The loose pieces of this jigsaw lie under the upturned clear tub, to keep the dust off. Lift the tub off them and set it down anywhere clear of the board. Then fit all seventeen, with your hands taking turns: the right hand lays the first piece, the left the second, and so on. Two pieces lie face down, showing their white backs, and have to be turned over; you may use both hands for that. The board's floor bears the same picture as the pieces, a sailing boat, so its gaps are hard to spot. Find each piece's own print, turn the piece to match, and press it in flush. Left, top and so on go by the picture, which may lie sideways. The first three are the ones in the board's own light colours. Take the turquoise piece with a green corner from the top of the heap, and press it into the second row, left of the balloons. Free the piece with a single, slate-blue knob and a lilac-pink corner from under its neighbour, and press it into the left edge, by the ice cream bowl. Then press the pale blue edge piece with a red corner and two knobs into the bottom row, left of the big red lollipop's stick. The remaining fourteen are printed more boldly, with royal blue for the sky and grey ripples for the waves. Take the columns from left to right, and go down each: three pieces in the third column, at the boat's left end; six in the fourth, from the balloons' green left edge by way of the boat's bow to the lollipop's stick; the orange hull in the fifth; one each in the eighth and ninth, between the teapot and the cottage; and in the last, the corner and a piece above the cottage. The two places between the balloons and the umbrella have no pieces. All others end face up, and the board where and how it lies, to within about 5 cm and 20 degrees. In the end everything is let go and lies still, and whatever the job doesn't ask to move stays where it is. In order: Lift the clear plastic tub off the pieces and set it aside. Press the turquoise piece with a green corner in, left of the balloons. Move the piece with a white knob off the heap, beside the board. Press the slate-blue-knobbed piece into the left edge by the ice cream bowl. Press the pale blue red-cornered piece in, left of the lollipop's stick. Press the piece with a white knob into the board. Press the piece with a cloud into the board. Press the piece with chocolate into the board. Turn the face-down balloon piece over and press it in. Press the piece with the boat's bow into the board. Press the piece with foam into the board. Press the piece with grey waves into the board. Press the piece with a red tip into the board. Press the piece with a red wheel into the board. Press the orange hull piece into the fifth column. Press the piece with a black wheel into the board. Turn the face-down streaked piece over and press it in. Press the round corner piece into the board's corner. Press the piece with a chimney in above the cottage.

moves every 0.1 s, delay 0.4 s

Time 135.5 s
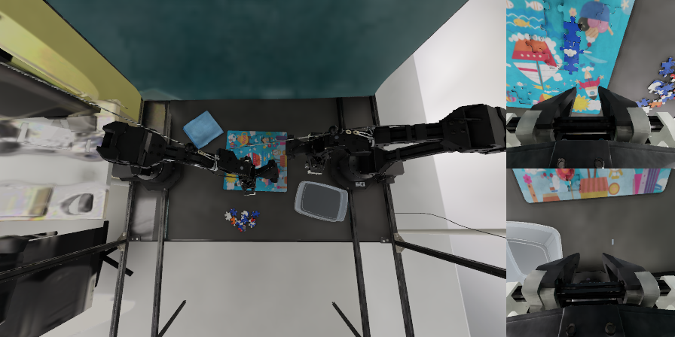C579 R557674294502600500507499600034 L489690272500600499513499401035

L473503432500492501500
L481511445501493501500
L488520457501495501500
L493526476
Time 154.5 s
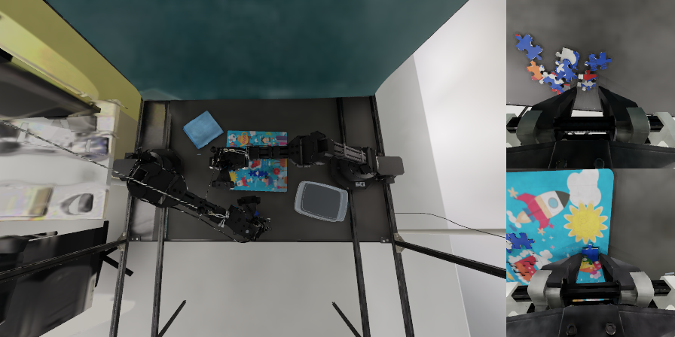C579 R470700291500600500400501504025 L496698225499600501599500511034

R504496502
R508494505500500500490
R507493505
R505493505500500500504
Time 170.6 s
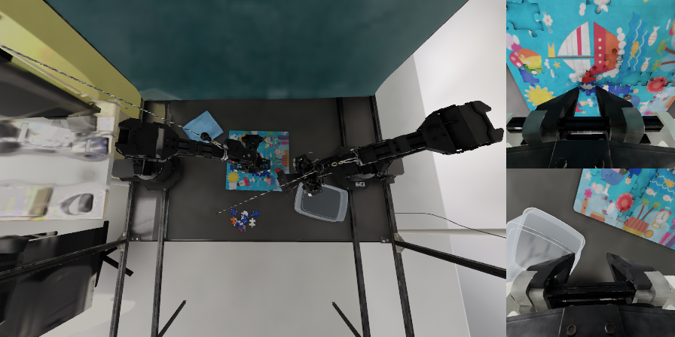C579 R549679275502600501464500593051 L496698287499600500600501500026

hold
hold
hold
L505504501500499500500
L510508503501497500500
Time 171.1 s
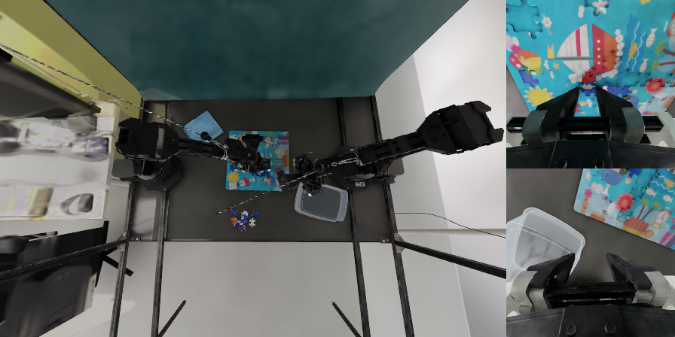C579 R549679275502600501464500593051 L497698287500600500600500500026

L508507502
L503503501
hold
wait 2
L500500499500499500514
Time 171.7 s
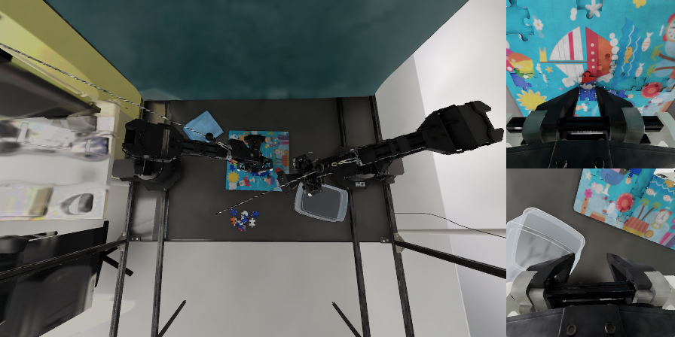C579 R549679275502600501464500593051 L499700288500600501600500501026

L500500499500499500509
L500500499500500500505
hold
hold
hold
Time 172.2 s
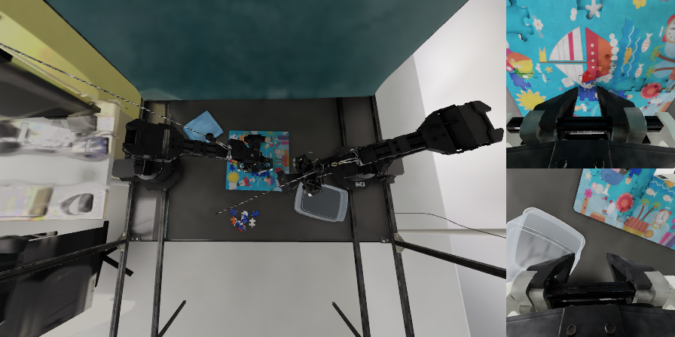C579 R549679275502600501464500593051 L499700288500600501600500502032

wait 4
R491501493500498500500
R481503486500495500500
R463503474499492502500
R450503466499490503500
R443504460499489503500
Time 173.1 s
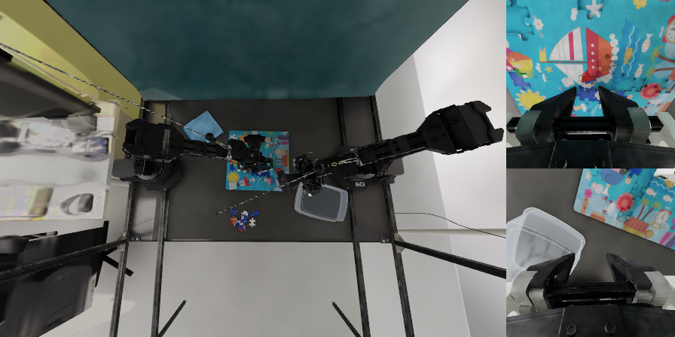C579 R549679275503600501464500593051 L499700288500600501600500502035

R440505458499490502500
R440504457499491502500
R439504458499492503500
R439503457499492503500
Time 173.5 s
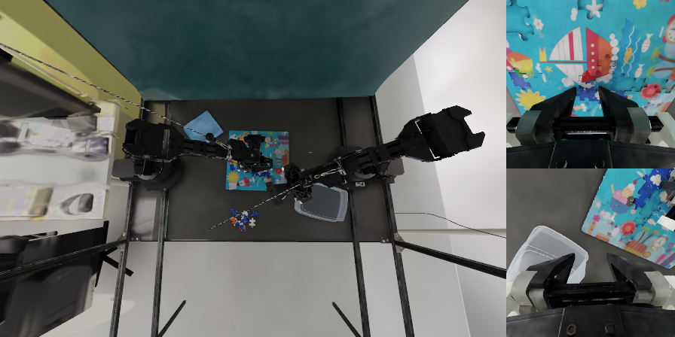C579 R540682268503600501456500590051 L499700288500600501600500502035

R439501457499492503500
R440500457498493503500
R439499457498493503500
R441499457498494503500
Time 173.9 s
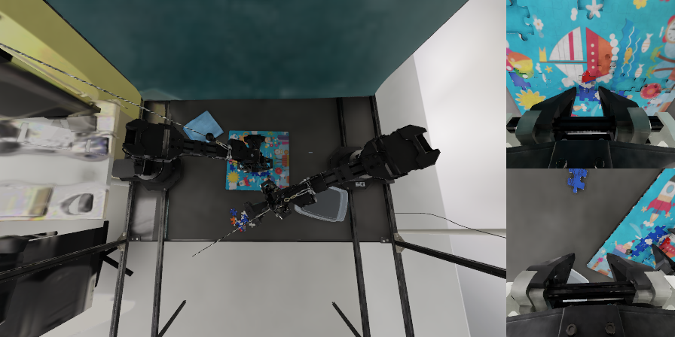C579 R517686252502600501445500584051 L499700288500600501600500502035

R443498458498494503500
R454502466498495504500
R466506475498496504500
R479506485498498503500
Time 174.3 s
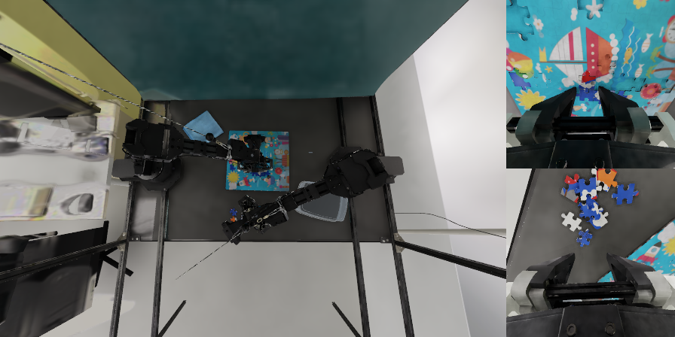C579 R499690239501600501438500579051 L499700288500600501600500502035

R489504493498500503500
R493496496498500503500
R494489497498500504500
R496487497498500503500
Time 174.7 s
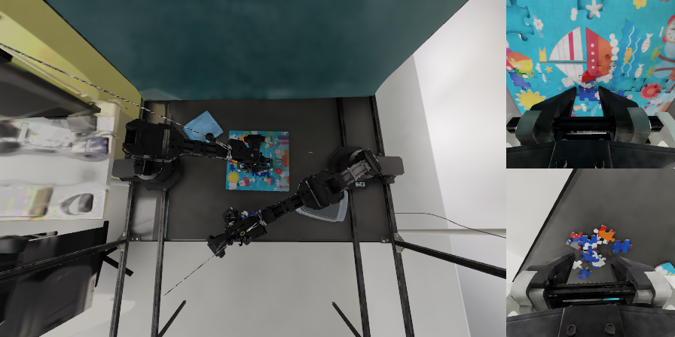C579 R483697227501600501434500575051 L499700288500600501600500502035

R496485497498500503500
R496484498499500503500
R497485498
R497485498
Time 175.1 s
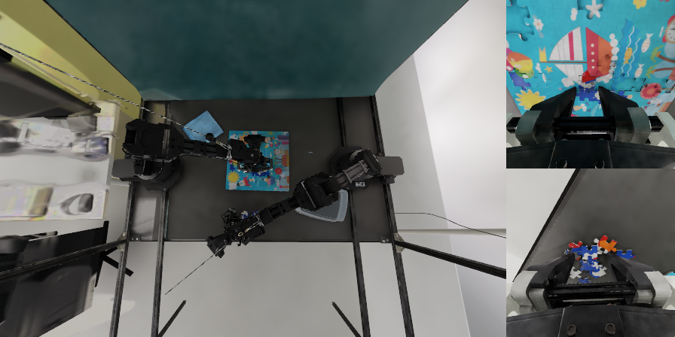C579 R482701226501600501433500575051 L499700288500600501600500502035

R497486497
R497487498
R497490499
R498493499
R499497499
hold
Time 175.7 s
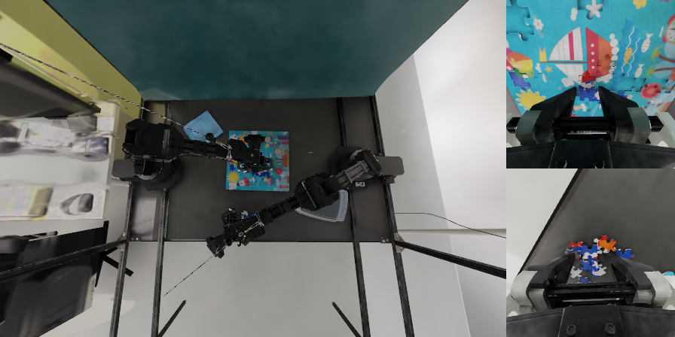C579 R482700226500600501433500574051 L499700288500600501600500502035

hold
hold
R499503500500501499500 L500500504499503500472
R499506499 L499499509499506500472
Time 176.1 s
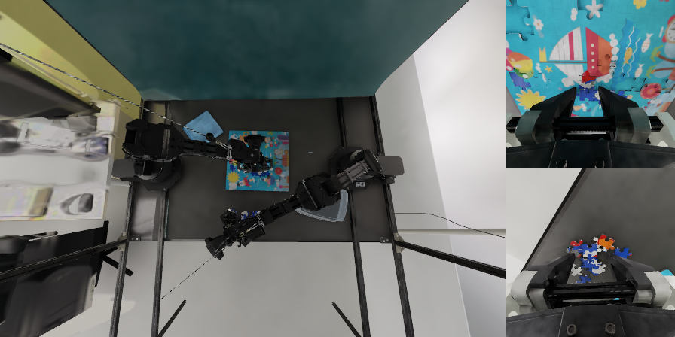C579 R481698225499600500433499574051 L499700288500600501600500502035

R500513500 L499499508499504500485
R502523501501501497500 L499500507
R503523502501501497500 L500502504
R503519502501501497500 L500504502
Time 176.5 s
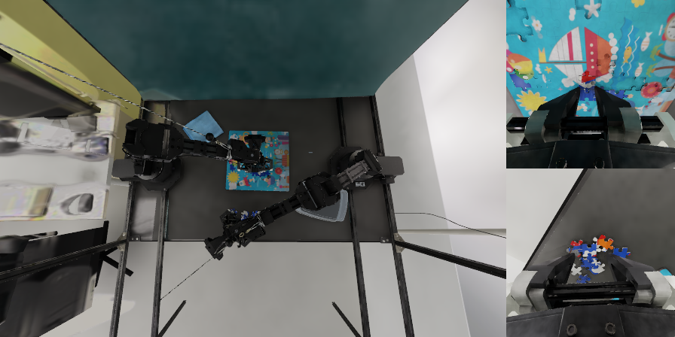C579 R481697225498600500433499574051 L499700288500600501600500500022

R503516502501501497500 L500504502
R504516502501501497500 L499503502
R503516502501501497500 L498499502
R503516502501501497500 L499494502
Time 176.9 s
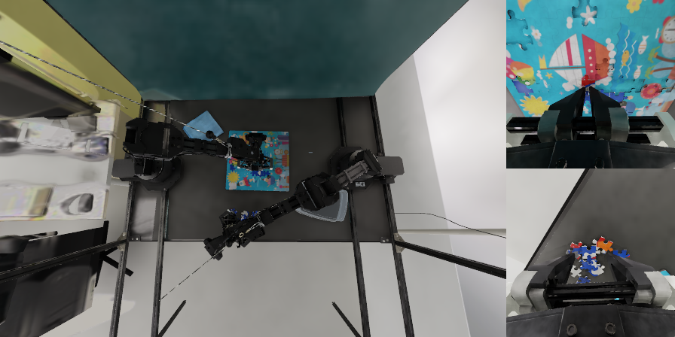C579 R480697225497600499433499575051 L499700290500600500600500496004

R503512502 L498494502
R502506500 L500495502
R501503501 L501495502
R501503501 L501495502
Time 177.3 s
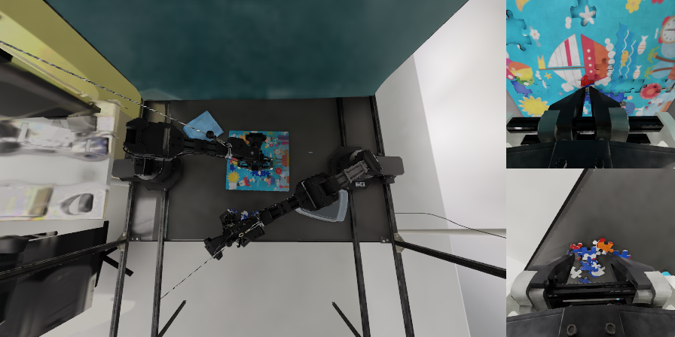C579 R480699225498600500434499575051 L500700290500600500600500496004

R501502501 L501495502
L501495502
L501495501
L501495501
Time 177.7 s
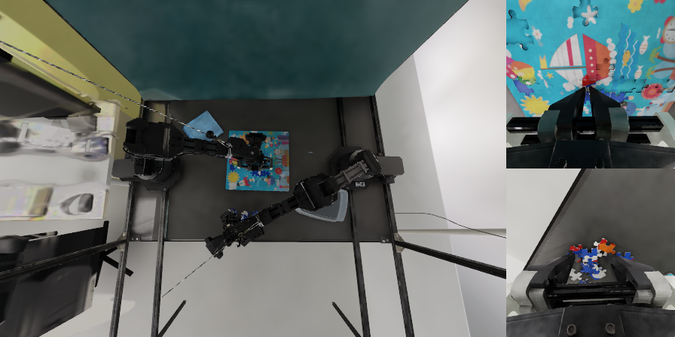C579 R481701225499600500434500575051 L499700290499600500600501496004

L501497501
hold
hold
hold
hold
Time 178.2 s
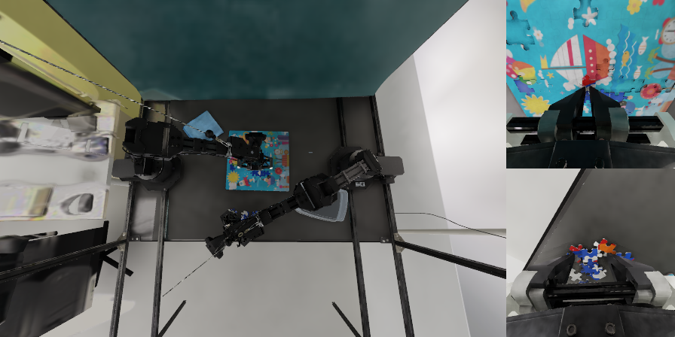C579 R481701225500600500434500575051 L499700290500600500600501496004

hold
R500500499500500500482 L499490500
R500500499500500500482 L498479499
R499499500500500501489 L481475495500505500532
R499499500500500501493 L464478491500509500532
R500487501500500501493 L448488487500512501519
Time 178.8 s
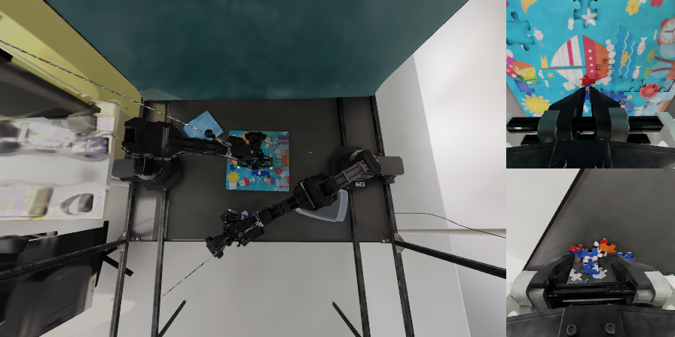C579 R481701225500600500434500575048 L499699290500600500600500497004

R501475502499499501493 L440497484500515501500
R512471521500490501490 L437501480500517501500
R520467538500482502490 L436503480500517502500
R526475555499478503490 L437504480500520502500
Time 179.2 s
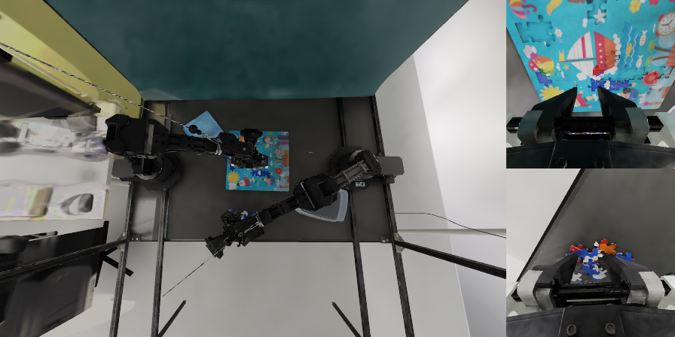C579 R481701225500600500434500575041 L492690290501600500600499491034

R530486564500476502490 L436504480500522503500
R533494567500476501490 L437503477500527503500
R536497565501476501490 L438503474501532503500
R536498564500477501490 L451503466501540503500
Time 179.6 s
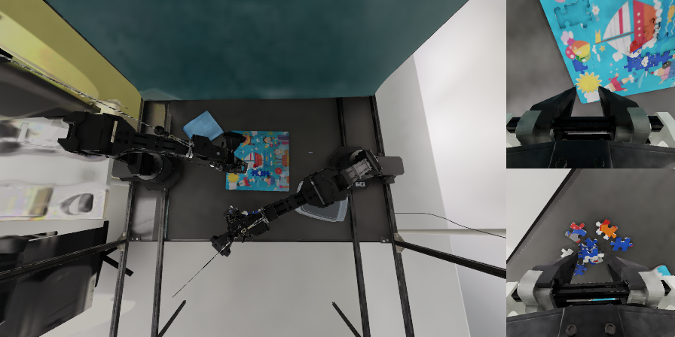C579 R487696232501600501422500563041 L472687285502600500596498471035

R536499564500477501490 L465502460501546503500
R535500564500479500490 L492503456501542504500
R535501562501481500490 L513504456502535504500
R521507553501487500490 L526504461502525504500
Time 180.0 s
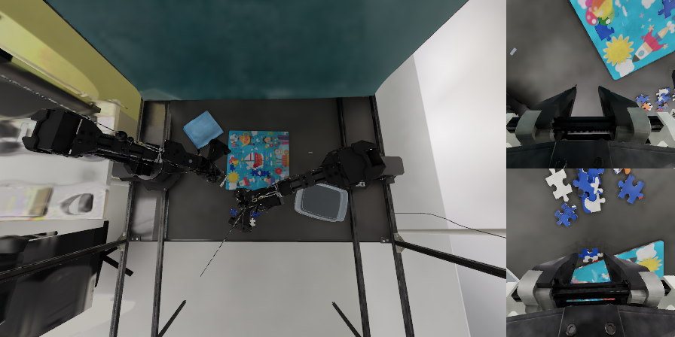C579 R498694255500600500406500535041 L452685277503600499580497440035

R508511545500491499490 L528505466501519503500
R498513531500496499490 L521507476501512503500
R493514521 L515507482501508503500
R495512510 L507507489501505503500
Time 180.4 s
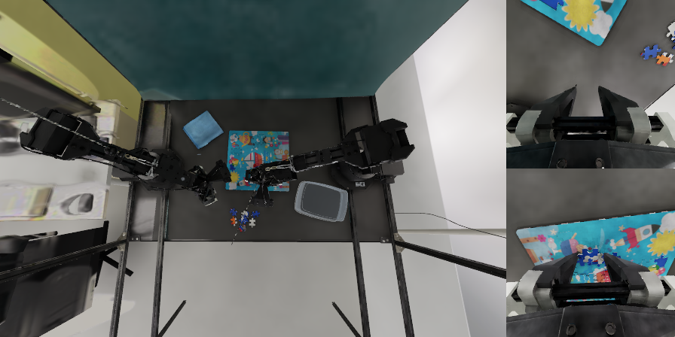C579 R509694277500600500400500509041 L451683262502600499542498409035

R497507504 L502508493501503502500
R498504501 L498508496501502502500
R499504501 L498508496
R499504501 L498508497
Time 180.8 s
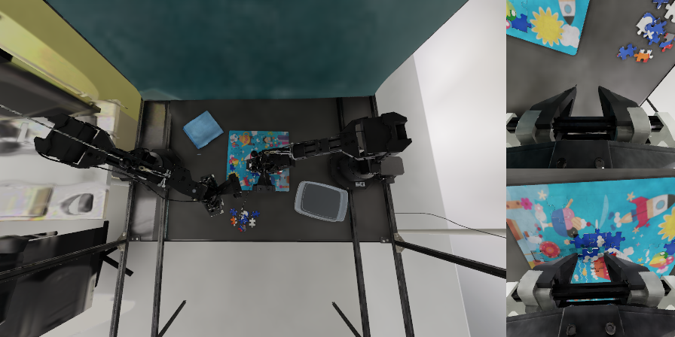C579 R509697288500600500400500504041 L459682255501600499529498404035

R499503501 L499508497
L499506498
L500504499
L500502499
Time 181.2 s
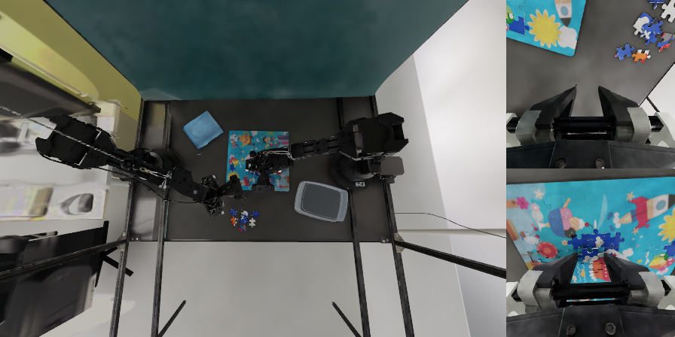C579 R509698288500600500400500503041 L459682254501600499527498404035

hold
hold
hold
hold
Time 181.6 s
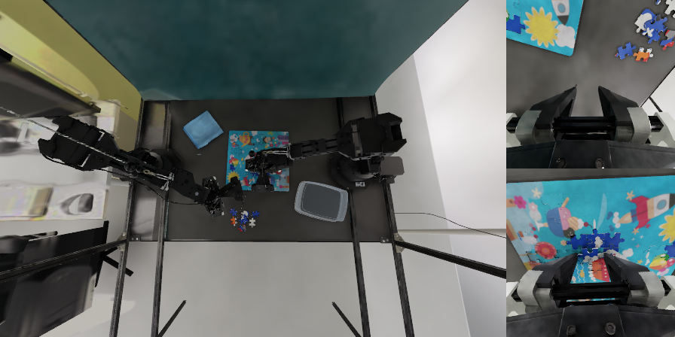C579 R508698288500600500400500503041 L459684254499600499526499404035

R495503503
R490507507499502500490
R491505506
R496503504
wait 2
